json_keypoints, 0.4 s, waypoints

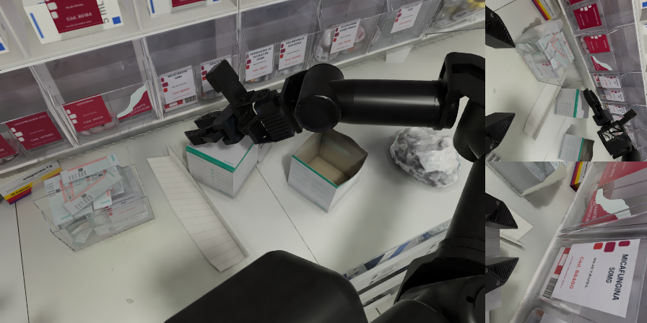R 588 -175 160, 69 38 -62, 48 -88 0, 36. L 282 250 306, 58 -65 -49, -75 -67 0, 80. Camera 41 37 796, 51 -33 -79, -52 -85 1
{"right": {"points": [505.7, -220.4, 234.3, 575.0, -150.4, 160.3, 601.8, -199.4, 160.1]}, "left": {"points": [211.8, 327.7, 365.6, 244.1, 216.7, 306.0, 318.9, 283.7, 306.4]}}

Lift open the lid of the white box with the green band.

{"right": {"points": [520.4, -215.1, 218.9, 589.1, -145.0, 144.6, 615.9, -193.1, 144.4]}, "left": {"points": [212.3, 327.7, 366.4, 244.4, 216.9, 306.6, 319.0, 283.1, 307.2]}}
